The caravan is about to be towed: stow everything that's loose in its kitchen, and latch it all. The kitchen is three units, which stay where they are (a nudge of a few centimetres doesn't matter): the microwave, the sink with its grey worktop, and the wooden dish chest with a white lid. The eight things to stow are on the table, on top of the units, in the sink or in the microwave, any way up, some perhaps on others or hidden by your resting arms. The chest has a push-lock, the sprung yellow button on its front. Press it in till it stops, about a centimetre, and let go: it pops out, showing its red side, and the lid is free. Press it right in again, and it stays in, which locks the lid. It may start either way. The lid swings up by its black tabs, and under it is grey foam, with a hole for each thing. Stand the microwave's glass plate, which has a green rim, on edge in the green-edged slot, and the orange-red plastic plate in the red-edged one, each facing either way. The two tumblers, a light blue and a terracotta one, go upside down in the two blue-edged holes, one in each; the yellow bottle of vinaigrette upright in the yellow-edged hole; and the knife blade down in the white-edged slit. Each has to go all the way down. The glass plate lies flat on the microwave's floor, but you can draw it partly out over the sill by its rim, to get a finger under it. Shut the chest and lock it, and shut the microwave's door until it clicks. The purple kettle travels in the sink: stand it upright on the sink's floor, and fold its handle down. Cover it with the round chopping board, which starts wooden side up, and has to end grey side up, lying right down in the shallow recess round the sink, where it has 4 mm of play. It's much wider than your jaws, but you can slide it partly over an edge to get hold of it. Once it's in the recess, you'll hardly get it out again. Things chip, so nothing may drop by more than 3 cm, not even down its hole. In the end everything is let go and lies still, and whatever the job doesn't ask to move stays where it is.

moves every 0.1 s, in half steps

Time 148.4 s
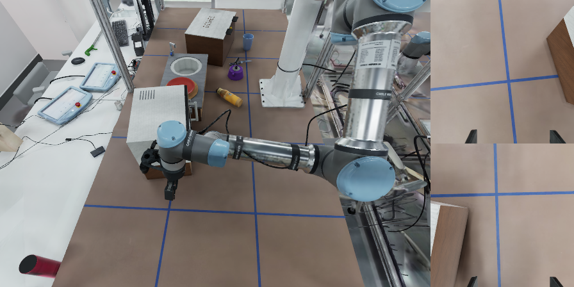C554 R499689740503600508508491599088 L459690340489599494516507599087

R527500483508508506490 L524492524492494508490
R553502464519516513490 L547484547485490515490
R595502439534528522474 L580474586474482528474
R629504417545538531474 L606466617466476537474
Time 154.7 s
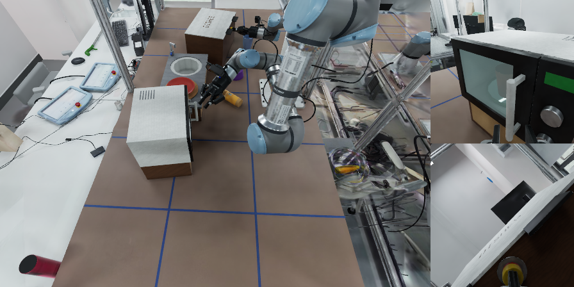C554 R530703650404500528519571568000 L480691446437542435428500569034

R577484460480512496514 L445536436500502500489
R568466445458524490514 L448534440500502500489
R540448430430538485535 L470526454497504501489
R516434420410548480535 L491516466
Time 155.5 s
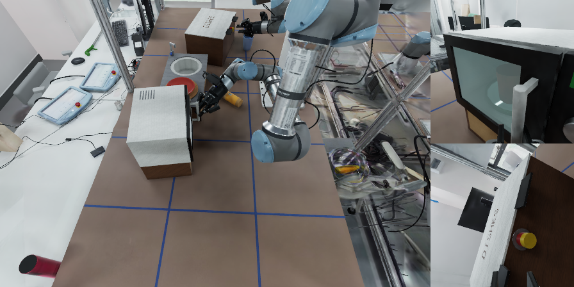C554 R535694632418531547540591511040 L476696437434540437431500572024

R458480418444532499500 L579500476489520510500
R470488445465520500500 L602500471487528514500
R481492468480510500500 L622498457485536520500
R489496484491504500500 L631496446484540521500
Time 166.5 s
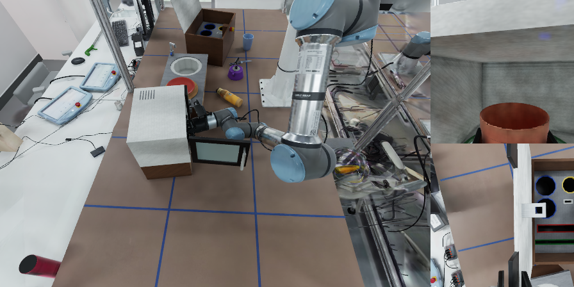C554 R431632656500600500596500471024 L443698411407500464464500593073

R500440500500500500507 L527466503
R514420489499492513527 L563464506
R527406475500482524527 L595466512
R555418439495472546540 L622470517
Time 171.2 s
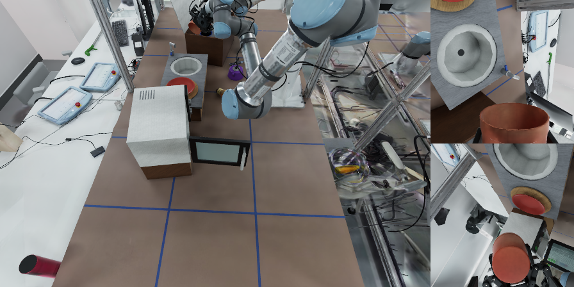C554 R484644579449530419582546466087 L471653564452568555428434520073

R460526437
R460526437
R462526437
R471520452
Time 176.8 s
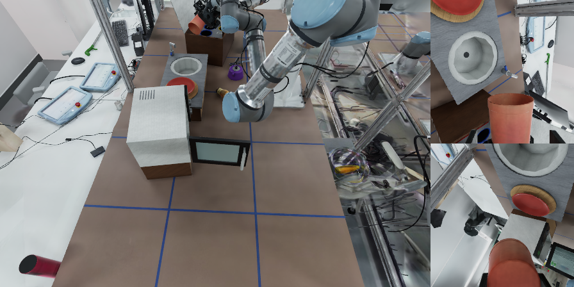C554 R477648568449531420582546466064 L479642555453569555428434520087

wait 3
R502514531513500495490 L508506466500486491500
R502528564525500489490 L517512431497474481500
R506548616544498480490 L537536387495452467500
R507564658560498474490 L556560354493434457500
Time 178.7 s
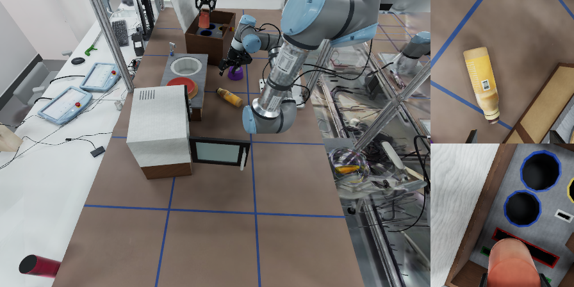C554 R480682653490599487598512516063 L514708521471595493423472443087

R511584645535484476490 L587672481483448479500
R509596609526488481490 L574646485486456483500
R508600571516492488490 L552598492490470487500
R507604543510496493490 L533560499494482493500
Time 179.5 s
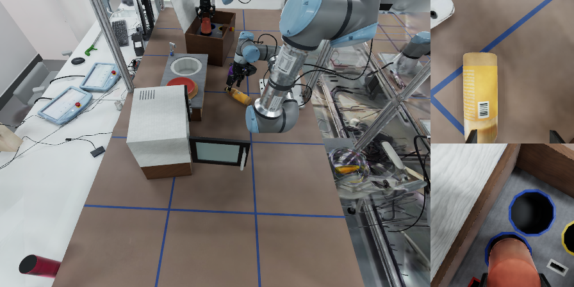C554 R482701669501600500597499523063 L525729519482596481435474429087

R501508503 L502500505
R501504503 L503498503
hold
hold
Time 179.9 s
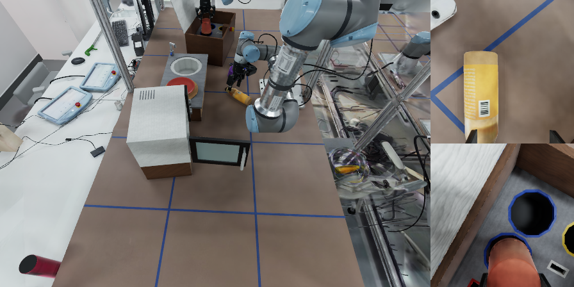C554 R482701669501600500597499524063 L525729519482597481435474429087

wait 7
L524510500512498488500
L551518503525498478500
L571534503533498469500
L582544503540498465500
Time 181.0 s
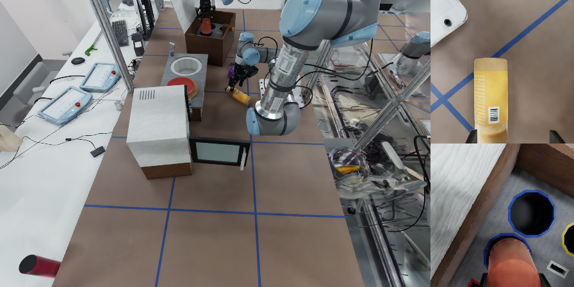C554 R482701669501600500597499524063 L530731520490599489434485427087

L565560502532498473500
L546572500522498479500
L526580501512500488500
L514588498505500493500
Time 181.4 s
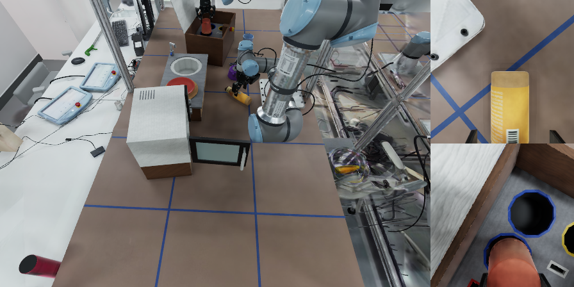C554 R482701669501600500597499524063 L536739520499600499433499426087

L507570499
L505550498
L503530497
L503516497
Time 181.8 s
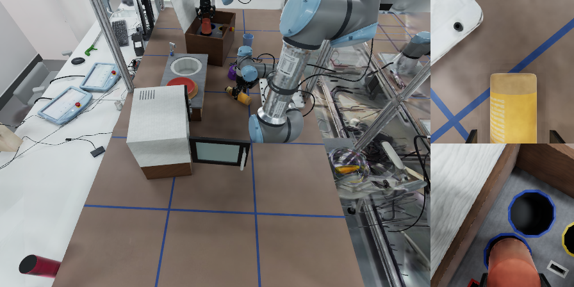C554 R482701669501600500597499524063 L537745520500600500433500426087

L501510498
L501506498
hold
hold
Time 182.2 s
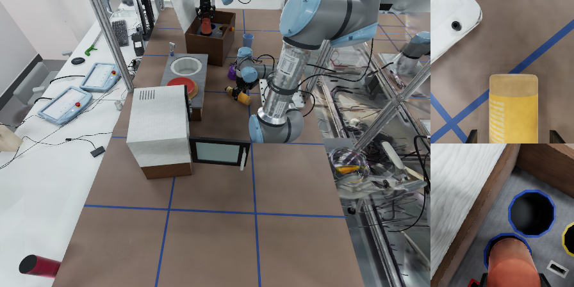C554 R482701669501600500597499524063 L537747520500600500433500426087

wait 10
R500502500497500501490
R500504500
R500510500
R502514501
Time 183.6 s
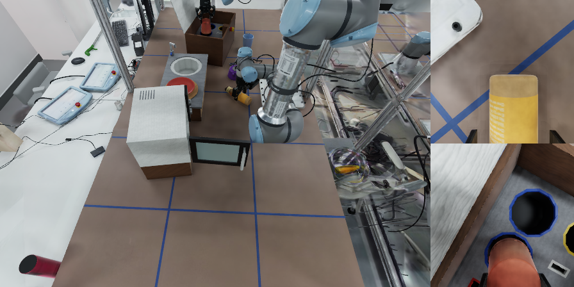C554 R481702669500600499597500524063 L537746520500600500433500426087

R502518501
R502520501
R503522499
R502522501
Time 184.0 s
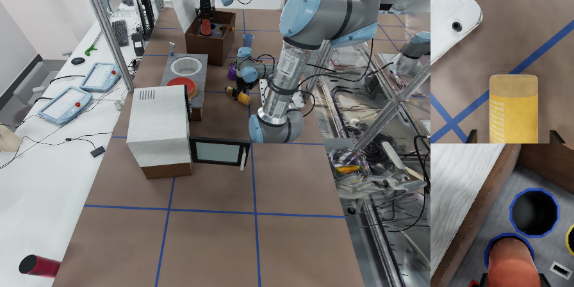C554 R481703669500600498597500524063 L537746520500600500433500426087

R504522502
R504522502
R504518502
R502512501
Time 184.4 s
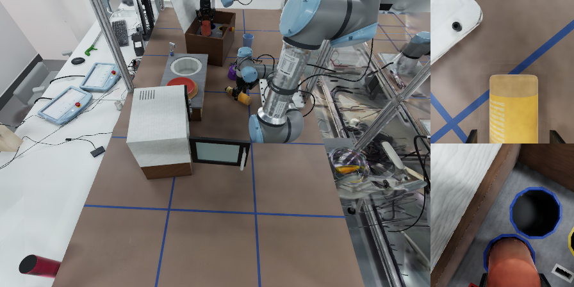C554 R481706669500600498597500524063 L537746520500600500433500426087

R502508501
R502506501
R502504501
R503504499
R503504499
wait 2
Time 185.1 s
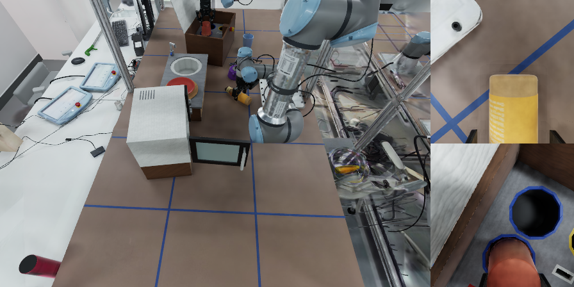C554 R482706669500600499597500524063 L537746520500600500433500426087

R500508500 L500498500500500500460
R500514500 L500498500500500500460
R498528499 L500498500500500500460
R496540498
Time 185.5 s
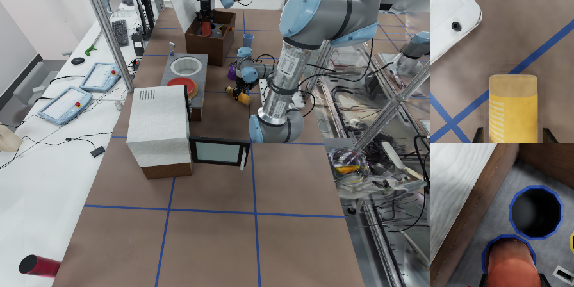C554 R482708669501600499597500524063 L537746520500600500433500426066

R496554498 L500498500500500500460
R496566498 L502500501500500500460
R498560499 L502500501502500501460
R498554499 L501500503502500501460
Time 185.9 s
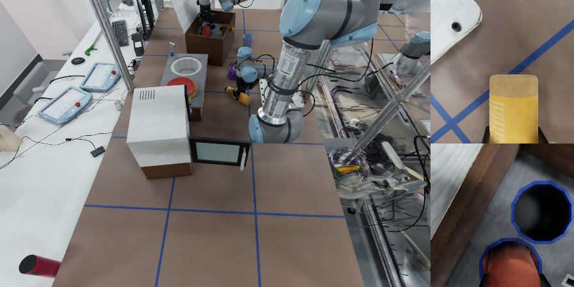C554 R481715669501600499597500524063 L537746520500600500433500426055

R498544499 L502500501502500501460
R498536499
R500524500
R500516500
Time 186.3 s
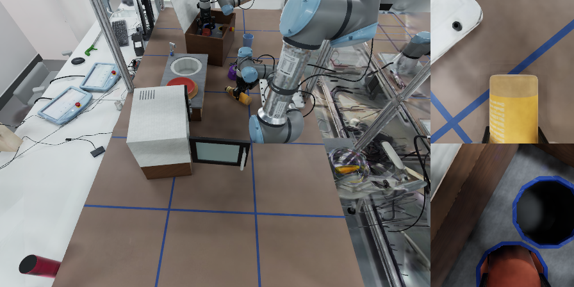C554 R481720669501600499597500524063 L537746520500600501433500426055

R500508500498500499515
R500504500498500499515
R498500499498500499515
R498500499497500501515
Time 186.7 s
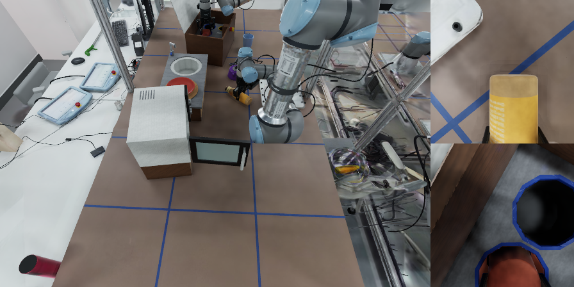C554 R482721669501600498597500524071 L537746520500600501433500426055

R498498499499500502515
hold
hold
hold
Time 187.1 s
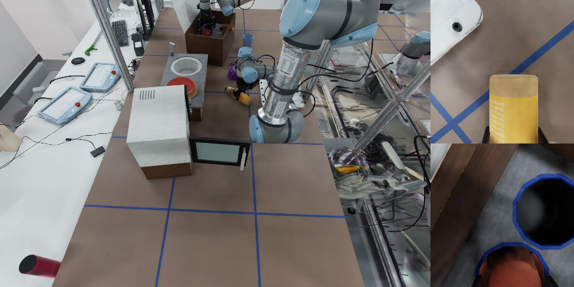C554 R481721669500600498597500524078 L537746520500600501433500426055

hold
hold
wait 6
R502468501 L499478502
R500436500 L500454500
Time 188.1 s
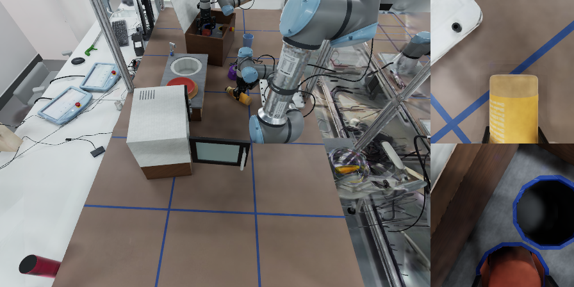C554 R481720669500600498597500523079 L537746520500600500433500426055

R500394500 L498424505502502501490
R500362500 L495398511504504502490
R517344462486488507500 L482382536510516507490
R535338426474478515500 L471370561519528511490
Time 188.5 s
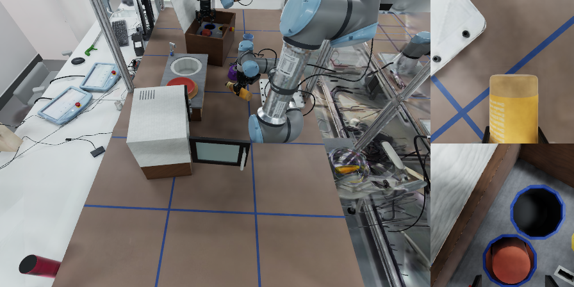C554 R482705668499600497597501525079 L537735521499600502431501427055

R555344385457464523500 L456358590526542516490
R573352355448456529500 L446348612533554519490
R583358336439448534494 L438342626536560522490
R590362326436446535494 L436336636540564524490
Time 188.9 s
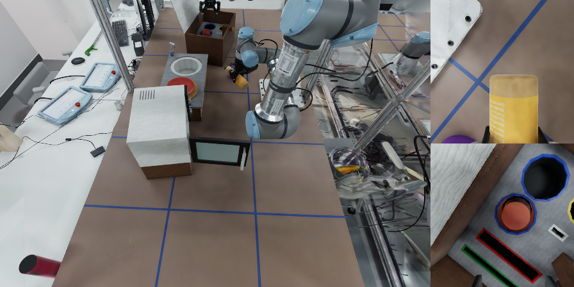C554 R489687652491597476591518538079 L531718533494599515418504443055

R594364321436444537492 L433332641541566525490
R598364318434442536490 L433330641541566525490
R600366317434442536494 L433330643541566525490
R602366318433442538500 L433330641541566525490
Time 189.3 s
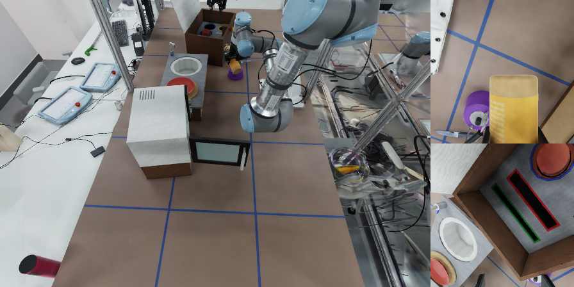C554 R499671630485584448575544549070 L523699550491594534405503468055

R602370324436442537500 L436338636540564524490
R599374330436444535500 L439342633540562524490
R586392354445452530500 L448364613534554522490
R574408377454460526500 L456384594529546517490
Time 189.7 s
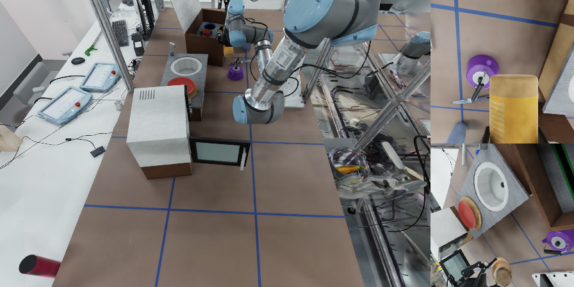C554 R510656609488565425555567550069 L516681566494586550400496493055

R552438418469472517500 L469420565520532513490
R532462448480482511500 L482448540512520507490
R518480473489490506500 L490472522507510505490
R508490486495494502500 L495484511
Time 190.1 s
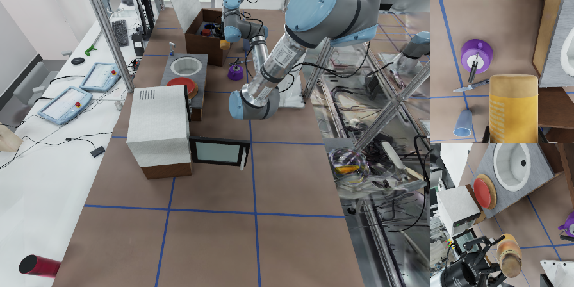C554 R515650602492557418547575547069 L513673572496583556400493503055

R505496493 L498492505
R502498495 L498494504
L499496502
hold
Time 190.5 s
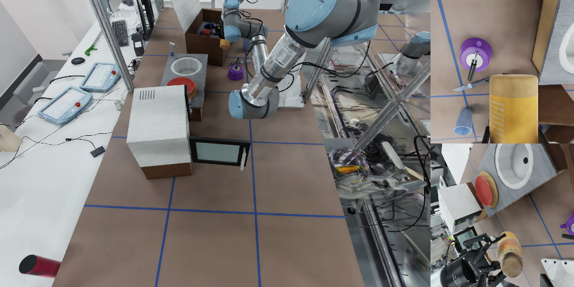C554 R516650601493556417546575547069 L513672573496582557400492504055

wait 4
R497518481499502502500
R496534463497502503500
R494542449
R495548441
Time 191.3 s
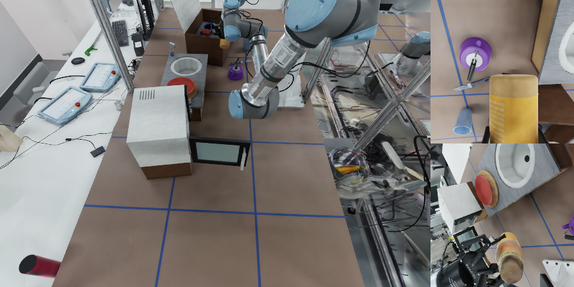C554 R515653597492555417546576546069 L512672573495582557400492504055

R494546438
R494544438
R494532454
R497520468
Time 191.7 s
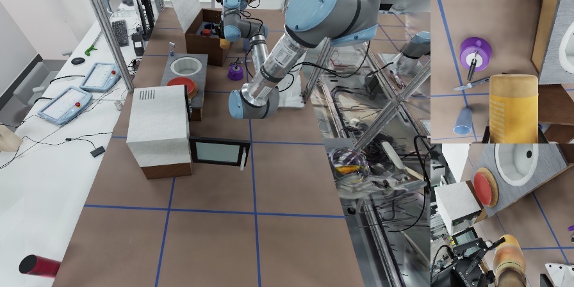C554 R515658590492555417546576546069 L513672573495582557400492504055

R497512481500502500460
R498506490500502500460
R498502495500502500460
hold
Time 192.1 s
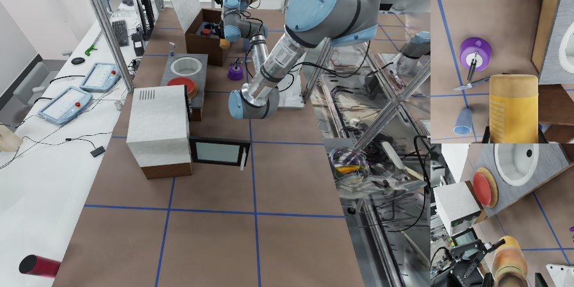C554 R514659589491555417546576545050 L513672573495582557400492504055

R500498500500500500460
R500498500500500500460
R502498501500498500463
R502498501500498500463
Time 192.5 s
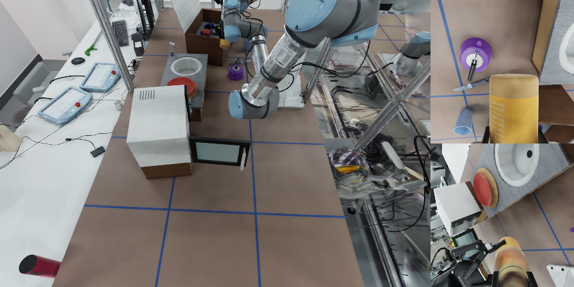C554 R514659589491555417546576545037 L513672573496582556400492504055

R502498501500498500463
hold
hold
hold
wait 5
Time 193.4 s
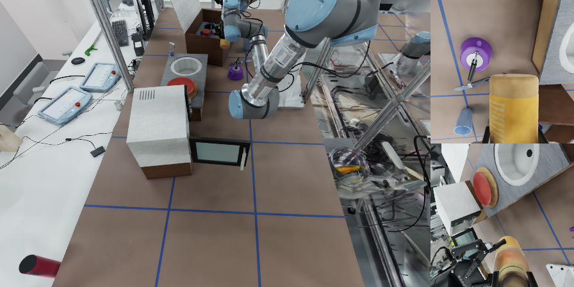C554 R514659589491555417546576546037 L513672573496582557400492504055

L498500499500500500522
L498500499500500500522
L498500499500500500522
L498500499500500500522
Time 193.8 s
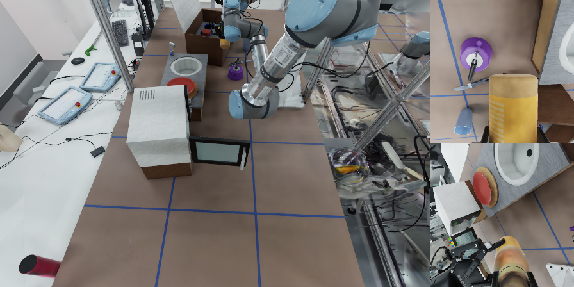C554 R515659589492555417546576546037 L513672573496582557400492504065

L498500499500500500519
hold
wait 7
L502484490
L503466477
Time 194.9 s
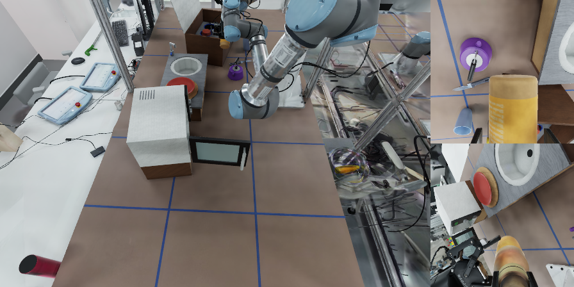C554 R514659589491555417546576546037 L512672572496582557400492504076

L504446462
L505430454
L503430453
L504434456
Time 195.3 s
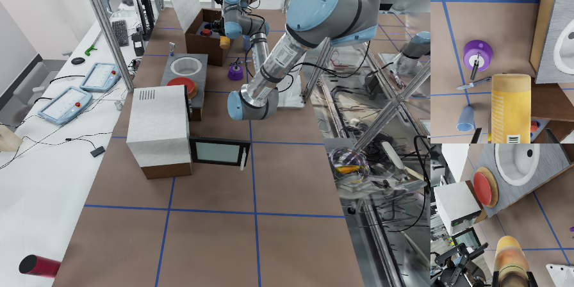C554 R514659589491555417546576546037 L513665568496582557400492504076

L504452467
L503468479
L501482487
L501490494
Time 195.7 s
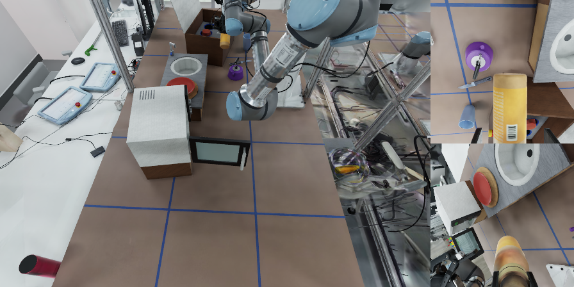C554 R514659589491555417546576546037 L513661565496582557400492504076

L502494496
L501496498
hold
hold
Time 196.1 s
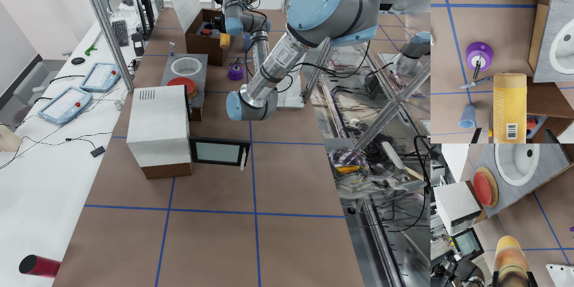C554 R514659589491555417546576546037 L513660564496582557400492504076

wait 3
R487494529510510502490 L490484474494496499500
R473486560519520506490 L480466447487492501500
R452478610536534512490 L466440404478488501500
R436470649548546515490 L454416372469484502500
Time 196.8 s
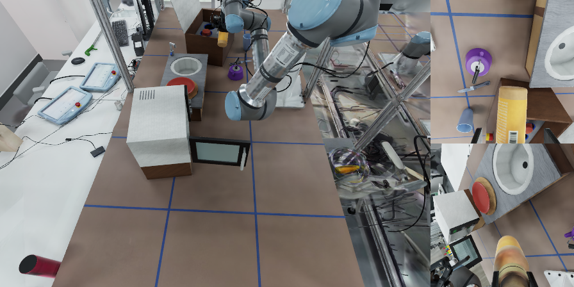C554 R512657595485560422548574548037 L511657558494585552400492501076

R433468682560550513490 L446396349466480503500
R434468705565552511490 L442382334464478502500
R448476722568548504490 L440370329468476503505
R461484732569542498490 L441362327472476505505
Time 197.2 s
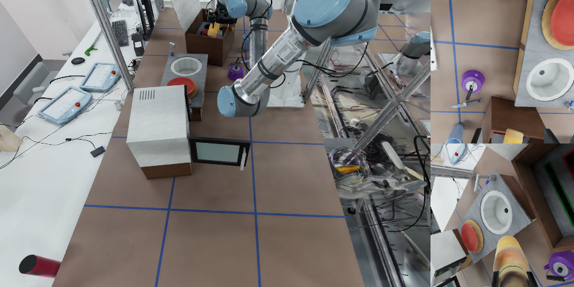C554 R503654617467577445555563555037 L504644539489592539401491494076

R484498735567534488490 L441354332477476507506
R501508736564526478490 L441348336482476507506
R526522734558516467490 L443342342489478510500
R543532729554510458490 L444338349493478510500
